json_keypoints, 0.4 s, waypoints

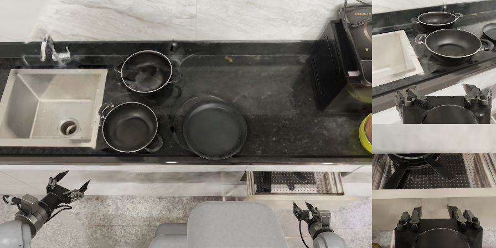R 265 -439 231, 63 0 -78, 0 -100 0, 51. L 298 441 535, 76 -31 -58, -37 -93 1, 88. Camera 25 33 1555, 43 2 -90, 1 -100 -2
{"right": {"points": [189.3, -438.6, 324.9, 264.5, -403.5, 231.3, 264.6, -474.2, 231.5]}, "left": {"points": [207.3, 477.9, 604.0, 277.9, 391.1, 534.9, 318.0, 491.1, 534.2]}}

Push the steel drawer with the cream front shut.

{"right": {"points": [279.4, -438.5, 327.4, 356.9, -403.7, 235.8, 357.3, -473.4, 236.1]}}
